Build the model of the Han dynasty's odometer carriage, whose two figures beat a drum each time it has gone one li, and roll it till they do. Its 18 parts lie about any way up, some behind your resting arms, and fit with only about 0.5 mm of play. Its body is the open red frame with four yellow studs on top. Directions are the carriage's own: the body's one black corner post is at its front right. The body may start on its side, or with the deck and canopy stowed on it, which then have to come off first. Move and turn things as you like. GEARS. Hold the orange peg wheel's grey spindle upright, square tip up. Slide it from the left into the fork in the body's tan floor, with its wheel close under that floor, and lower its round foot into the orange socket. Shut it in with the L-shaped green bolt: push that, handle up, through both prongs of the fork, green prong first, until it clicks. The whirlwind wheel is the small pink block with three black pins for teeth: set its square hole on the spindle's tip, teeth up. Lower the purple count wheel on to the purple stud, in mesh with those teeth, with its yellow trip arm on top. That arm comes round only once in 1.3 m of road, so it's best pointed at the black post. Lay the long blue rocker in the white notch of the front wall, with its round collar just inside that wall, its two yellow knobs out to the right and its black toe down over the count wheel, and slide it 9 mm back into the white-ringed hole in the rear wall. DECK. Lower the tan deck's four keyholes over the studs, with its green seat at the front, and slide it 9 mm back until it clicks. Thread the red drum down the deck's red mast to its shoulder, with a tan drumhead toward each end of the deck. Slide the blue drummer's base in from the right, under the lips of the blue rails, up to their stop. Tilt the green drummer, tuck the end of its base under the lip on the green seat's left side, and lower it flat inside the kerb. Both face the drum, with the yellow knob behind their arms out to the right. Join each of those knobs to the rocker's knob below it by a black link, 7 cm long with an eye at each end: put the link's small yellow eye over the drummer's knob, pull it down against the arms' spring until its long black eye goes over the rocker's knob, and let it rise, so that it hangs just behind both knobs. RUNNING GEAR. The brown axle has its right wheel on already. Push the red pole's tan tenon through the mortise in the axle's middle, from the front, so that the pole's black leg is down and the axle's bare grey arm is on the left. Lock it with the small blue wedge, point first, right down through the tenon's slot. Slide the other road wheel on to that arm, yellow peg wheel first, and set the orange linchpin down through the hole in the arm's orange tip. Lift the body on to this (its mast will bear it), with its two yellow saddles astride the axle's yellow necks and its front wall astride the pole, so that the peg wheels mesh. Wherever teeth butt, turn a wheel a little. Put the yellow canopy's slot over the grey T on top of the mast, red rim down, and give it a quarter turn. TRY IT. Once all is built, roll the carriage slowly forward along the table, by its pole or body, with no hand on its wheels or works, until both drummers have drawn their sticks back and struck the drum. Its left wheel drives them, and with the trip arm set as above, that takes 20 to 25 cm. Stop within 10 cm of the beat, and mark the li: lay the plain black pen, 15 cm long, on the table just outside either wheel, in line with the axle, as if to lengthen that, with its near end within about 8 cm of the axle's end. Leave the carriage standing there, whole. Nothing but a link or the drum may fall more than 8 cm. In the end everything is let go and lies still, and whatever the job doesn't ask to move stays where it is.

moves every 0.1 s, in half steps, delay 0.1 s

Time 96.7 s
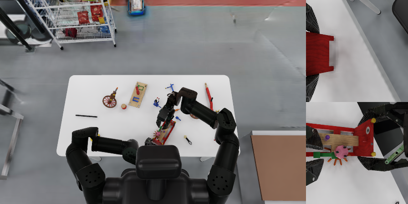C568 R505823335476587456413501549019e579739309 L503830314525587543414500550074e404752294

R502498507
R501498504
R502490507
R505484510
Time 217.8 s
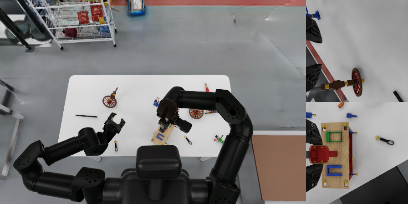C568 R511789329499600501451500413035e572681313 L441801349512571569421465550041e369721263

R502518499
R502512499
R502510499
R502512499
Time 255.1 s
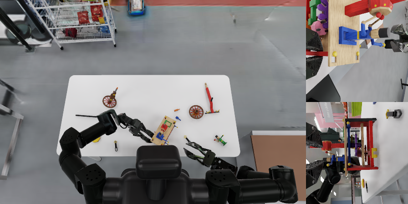C568 R540799304415518549450497414027e628720249 L496823314576549457451500413008e396750288

R572496517481508472500
R567492521483506472500
R565494521481506472500
R562496522481506472500e490430468
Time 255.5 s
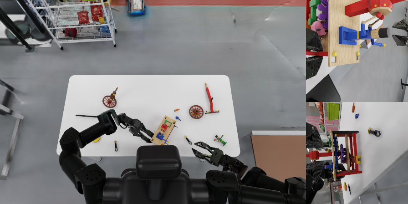C568 R553801305423543547446494416027e629705237 L496823314576549457451500413008e396750288

R560496522483506472500e489436480
R560502517481504472500
R559504519479504471500
R558502523479504471500
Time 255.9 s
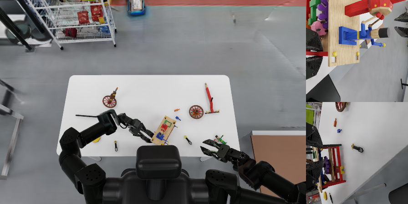C568 R566803307436565541441493419027e627694231 L496823314576549457451500413008e396750288

R557500525482504470500
R557500525484504470500
R554502524483504472500
R553504526481504472500e505500535
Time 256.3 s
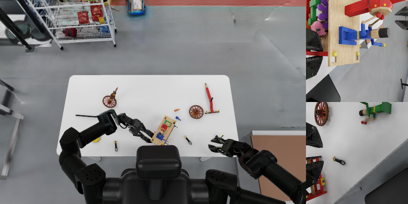C568 R579805310453583531437494422027e626690232 L496823314576549457451500413008e396750288

R549506526481504472500e508512544
R551510525481504472500
R549512525481504472500
R549512525481504472500
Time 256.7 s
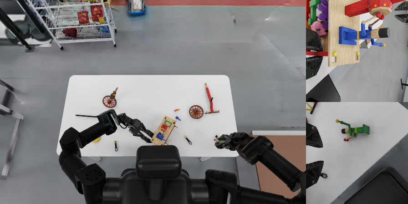C568 R591808313473595518433496426027e628694240 L496823314576549457451500413008e396750288

R543516523481504474500
R539518524482504476500
R522512519490502485500
R515512515493502488500
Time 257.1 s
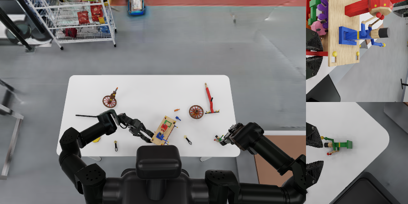C568 R600811316492600505431498428027e629706252 L496823314576549457451500413008e396750288

R518514509491502487500
R513514512491502489500
R509508511494502492500
R504508509
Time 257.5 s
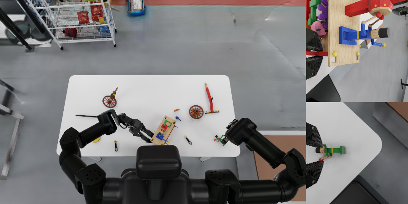C568 R604815317500600498430499429027e628714258 L496823314576549457451500413008e396750288

R505510506499500498500
R506512502
R504512501499500498500
R503512503
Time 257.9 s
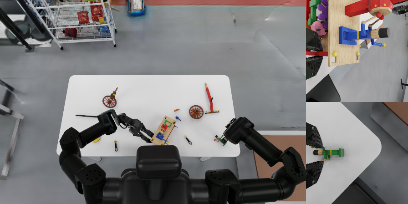C568 R605816318502600497430500429027e628717260 L496823314576549457451500413008e396750288

R502512501499500498500
R504506501
hold
hold
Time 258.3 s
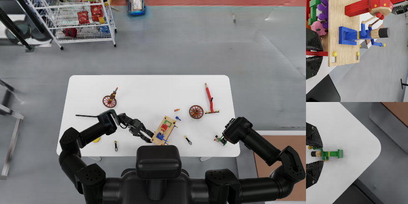C568 R605818318504600497430500429027e627719261 L496823314576549457451500413008e396750288

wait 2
R500512500
R500526500
R501538498
R501542496
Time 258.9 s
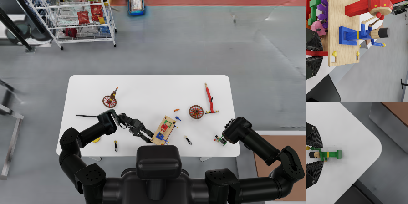C568 R606821318504600497430501429027e627720261 L496823314576549457451500413008e396750288

R501528496
R501524496
R502524501
R501524498
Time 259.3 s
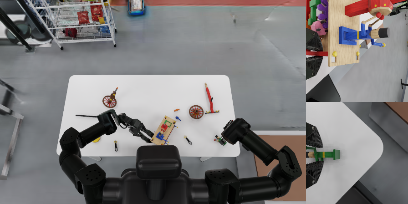C568 R606827318504600497429500429027e626722262 L496823314576549457451500413008e396750288

R501514498
R501512498
R500514500
R500516500
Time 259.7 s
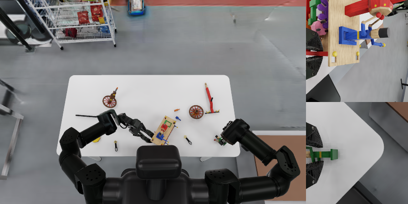C568 R606830318504600497429500429027e626723262 L496823314576549457451500413008e396750288

R500512500
R501512498
R501512498
R501510498498500499474
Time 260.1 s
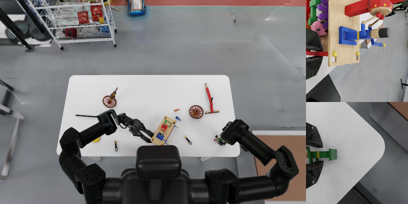C568 R606833318504600497429500429027e626724262 L496823314576549457451500413008e396750288

R502504501498500499474
R499500502500500500481
R499498502502502501489
R499500502502502501489
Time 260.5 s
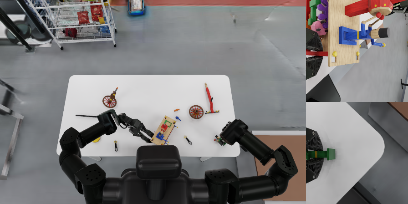C568 R606834317504600496429500429013e625725263 L496823314576549457451500413008e396750288

R500500500500500500488
hold
hold
hold
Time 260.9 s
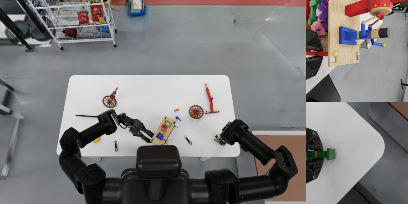C568 R606834317504600496429500429013e626725263 L496823314576549457451500413008e396750288

hold
R499494502
R499490502
R500480500
R501474498
R494458505503500503490
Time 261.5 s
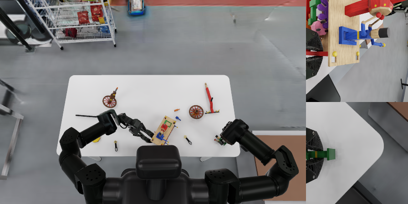C568 R606831317504600496429500429013e626724262 L496823314576549457451500413008e396750288

R485448508506498508490
R466438515514496517490
R449438519520496524490
R443444519522496525490
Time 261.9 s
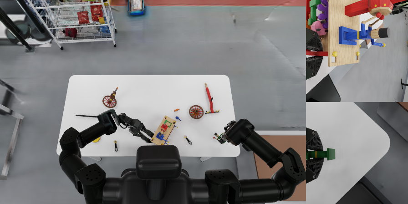C568 R600821319494600503431498428013e628716258 L496823314576549457451500413008e396750288

R435450517521494527490
R433460516520494524490
R440468512517496521490
R453480505512496518490
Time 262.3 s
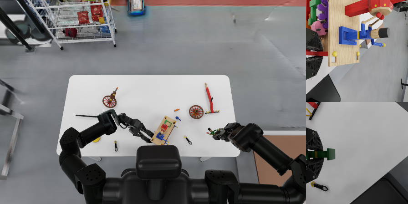C568 R586811324476595518434497425013e629705251 L496823314576549457451500413008e396750288

R454482508512496518490
R443480511515496521490
R450482507512496516490
R451486505512496516490
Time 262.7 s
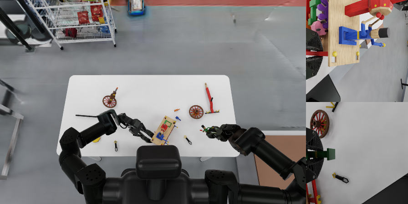C568 R575806327462589526437496423013e629701247 L496823314576549457451500413008e396750288

R438482513515496521490
R450488507512498518490
R448488508512496518490
R438484511515496521490
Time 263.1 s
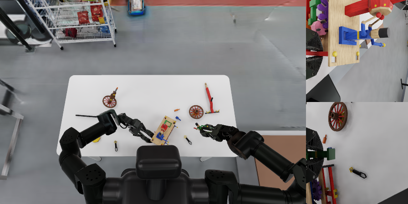C568 R564802330450580534439495421013e629701247 L496823314576549457451500413008e396750288

R447488510513496518490
R446492505512496518490
R438490511515496521490
R448492508512496518490
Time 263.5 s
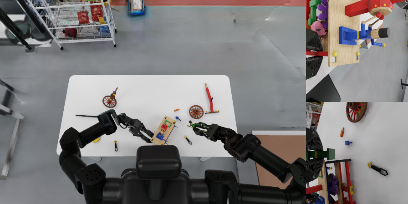C568 R550798333437566541442496418013e629705248 L496823314576549457451500413008e396750288

R448494508512496518490
R438490513517496521490
R446496507512496518490
R448500506512496518490
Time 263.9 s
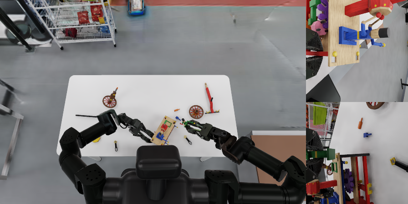C568 R539796336428553545445496416013e629712251 L496823314576549457451500413008e396750288

R438494513517496521490
R448500506512496518490
R453504505512496518490
R452504509513496518490
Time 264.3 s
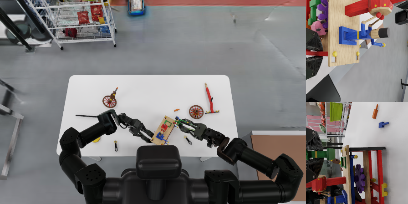C568 R529795338421539548448498415013e628720255 L496823314576549457451500413008e396750288

R451508503512496518490
R463508504511498513490e482558503
R470512502507498510490e484554499
R474508503507498510490
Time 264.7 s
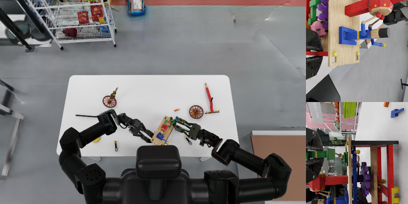C568 R521796340417526549450499414013e625731257 L496823314576549457451500413008e396750288

R480506503506498508490
R488506499503498505490
R492508498
R492510498501498502490
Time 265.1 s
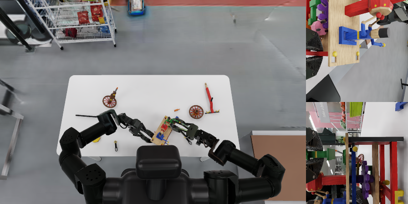C568 R518797340415520549450500413013e622737258 L496823314576549457451500413008e396750288

R491512495
R491514495
R491512495501500502490
R493508496
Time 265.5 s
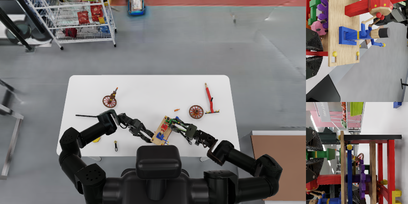C568 R516799340414518548451500413013e621740258 L496823314576549457451500413008e396750288

R497506495
hold
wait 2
R501500496
hold
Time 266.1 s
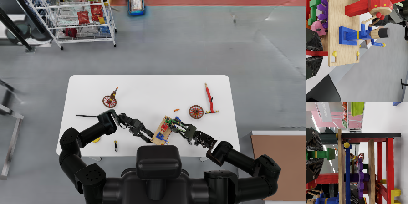C568 R515799340414518549451500413013e621741258 L496823314576549457451500413008e396750288

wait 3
R500506500
R500510500
R500512500
R500512500
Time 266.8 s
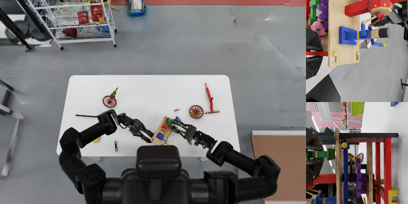C568 R516800340415518549450500413013e620742258 L496823314576549457451500413008e396750288

R501512498
R499512498499498498490
R496508499
R495502503
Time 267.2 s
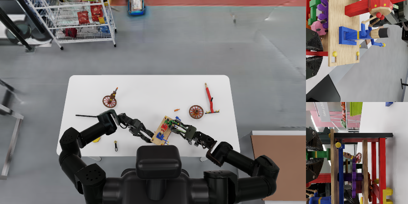C568 R516803339414518548451500413013e620743258 L496823314576549457451500413008e396750288

R493502504
R493502504
R493502504
R493502504
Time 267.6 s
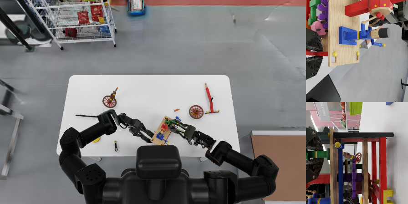C568 R515803340414519548451500413013e620743259 L496823314576549457451500413008e396750288

R493502504
R493502504
R495502503503500505490
R498502501505500510490
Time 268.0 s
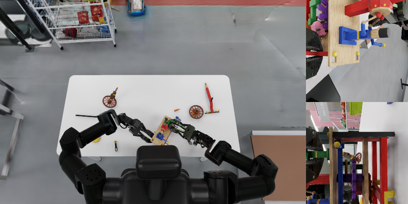C568 R514803341414518548451500413013e619744259 L496823314576549457451500413008e396750288

R500504500505500510490
R500504500505500510490
R500504500505500510490
R500504500505500510490
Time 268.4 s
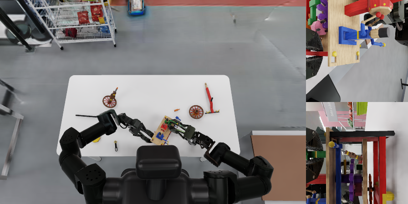C568 R514803340413510549451501413013e616749259 L496823314576549457451500413008e396750288

R500504500505500510490
R501504498505500512490
R502502499502500507490
hold
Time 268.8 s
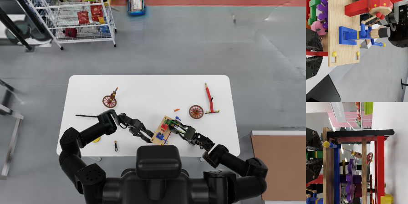C568 R515803340413501549451500413013e613753259 L496823314576549457451500413008e396750288

hold
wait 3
R501502498500500500514
R501500498500500500511
R500500500500500500509
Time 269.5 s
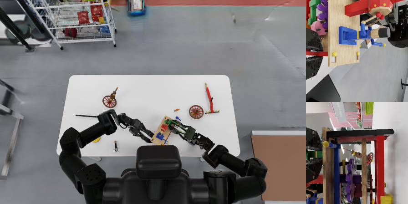C568 R515803340413501549451500413020e613754258 L496823314576549457451500413008e396750288

hold
hold
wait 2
R509498496
R517498492
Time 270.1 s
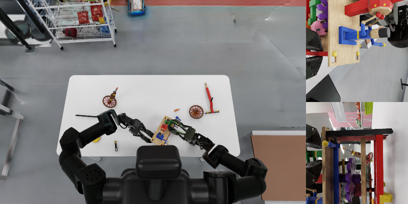C568 R515803340413501549451500413022e613753258 L496823314576549457451500413008e396750288

R525502486
R527502485
R522504488
R517504490
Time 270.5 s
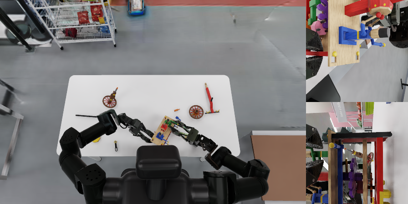C568 R519803338413501549451501413022e615752257 L496823314576549457451500413008e396750288

R515502490
R517502490
R515502492
R513504491
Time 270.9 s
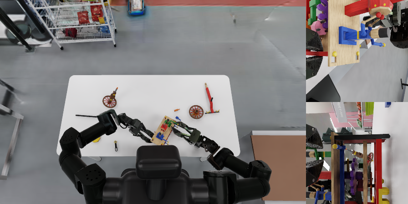C568 R522802336413501549451501413022e616750256 L496823314576549457451500413008e396750288

R513504491
R513504491
R508502494
R503502497
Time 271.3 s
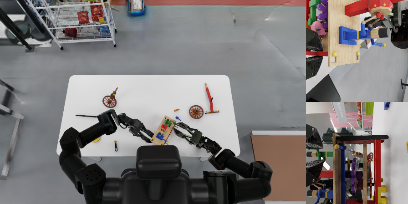C568 R524803335413501549451501413022e617749255 L496823314576549457451500413008e396750288

hold
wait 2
R515502490497502497500
R532502482494502492500
R540506478486504483500
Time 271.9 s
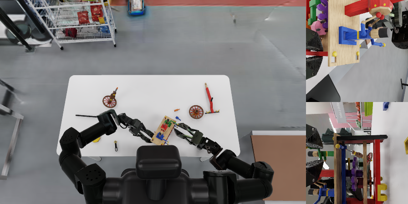C568 R526803333413503549451500413022e618746254 L496823314576549457451500413008e396750288

R539506480479506477500
R533502480477506472500
R528502481477508471500
R523498486479508473500
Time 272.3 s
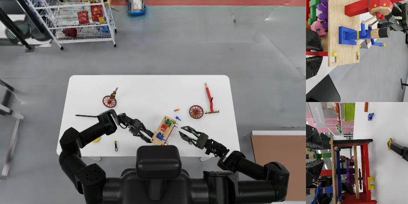C568 R534805329418525551446496416022e626730252 L496823314576549457451500413008e396750288

R520500489477506472500
R517498492477506472500
R516494496479506473500
R511496497479506471500
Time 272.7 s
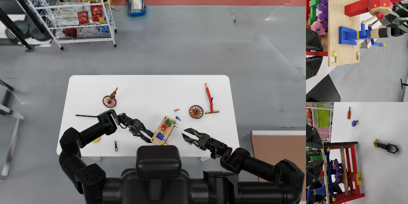C568 R539807326429551548440492420022e629715251 L496823314576549457451500413008e396750288

R513496499479508471500
R508496500479506473500
R510498501479506471500
R507496504481506472500
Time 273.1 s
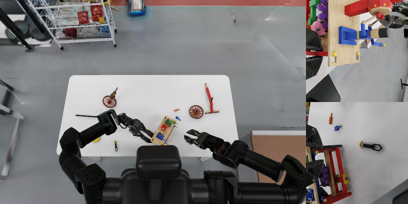C568 R543810324445573540434491425022e629711252 L496823314576549457451500413008e396750288

R503496505481506474500
R502498507481506474500
R504498509481506474500
R503502511481506474500
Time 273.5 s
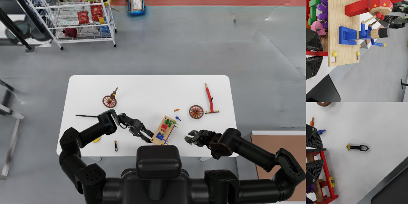C568 R546812322464589528429493430022e627721260 L496823314576549457451500413008e396750288

R503504511481506474500
R502508509480506476500
R503516503478508475500
R504520501478506475500
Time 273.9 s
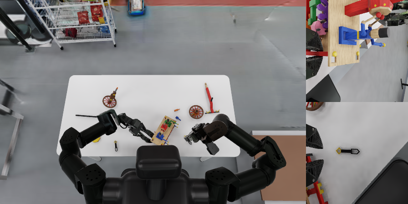C568 R548814322484598515424497435022e618734275 L496823314576549457451500413008e396750288

R504522501481504480500
R503516503487504486500
R503512503494502492500
R499512504497500495500
